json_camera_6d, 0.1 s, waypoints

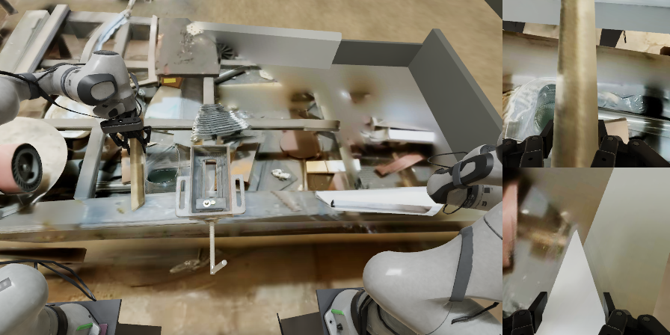R 732 99 1038, 23 39 89, 38 81 -45, 64. L -426 -63 1008, -1 78 63, -97 13 -19, 49. Camera 1152, 9 -51 -85
{"right": {"position": [0.732, 0.099, 1.038], "rotation": [0.897, -0.440, -0.035, 0.379, 0.809, -0.449], "gripper": 0.064}, "left": {"position": [-0.426, -0.063, 1.008], "rotation": [0.229, 0.613, -0.756, -0.973, 0.133, -0.188], "gripper": 0.049}}

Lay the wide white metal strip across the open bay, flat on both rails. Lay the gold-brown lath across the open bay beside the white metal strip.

{"right": {"position": [0.732, 0.099, 1.038], "rotation": [0.896, -0.442, -0.036, 0.381, 0.808, -0.449], "gripper": 0.023}, "left": {"position": [-0.426, -0.064, 1.009], "rotation": [0.227, 0.613, -0.757, -0.974, 0.130, -0.187], "gripper": 0.009}}
